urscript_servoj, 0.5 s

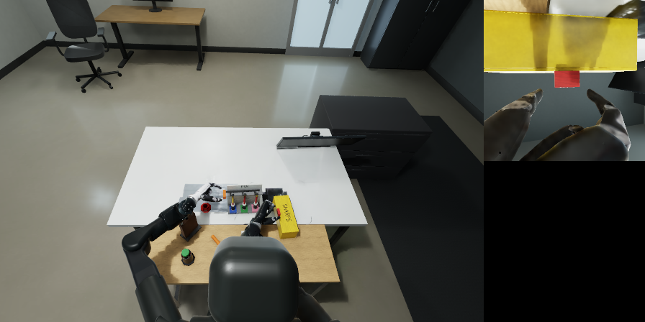R joints -42 4 29 15 -148 -5 68, 535 -145 105, 26 -91 -34, 96 27 1, 55, tips 5 87 180, 5 158 194, -8 97 125, -27 96 127, -46 98 126. L joints -70 48 -74 16 -50 14 10, 581 140 181, 10 -96 -26, 99 10 0, 59, tips 37 85 158, 39 165 168, 38 104 105, 57 107 99, 74 111 95. Camera -47 37 1144, 66 0 -75, 3 -100 3
servoj([-0.7412, 0.0651, 0.5045, 0.2581, -2.5792, -0.0811, 1.1812]) # right
rq_move(109) # right
set_thumb([0.005, 0.087, 0.180]) # right
set_index([0.005, 0.158, 0.194]) # right
set_middle([-0.008, 0.097, 0.125]) # right
set_ring([-0.027, 0.096, 0.127]) # right
set_little([-0.046, 0.098, 0.126]) # right
servoj([-1.2179, 0.8422, -1.2884, 0.2789, -0.8782, 0.2359, 0.1766]) # left
rq_move(97) # left
set_thumb([0.037, 0.085, 0.158]) # left
set_index([0.039, 0.165, 0.168]) # left
set_middle([0.038, 0.104, 0.105]) # left
set_ring([0.057, 0.107, 0.099]) # left
set_little([0.074, 0.111, 0.095]) # left

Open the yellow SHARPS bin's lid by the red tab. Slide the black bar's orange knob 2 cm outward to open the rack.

servoj([-0.7412, 0.0693, 0.5050, 0.2611, -2.5799, -0.0835, 1.1812]) # right
servoj([-1.2253, 0.8449, -1.3037, 0.2797, -0.8857, 0.2262, 0.1836]) # left
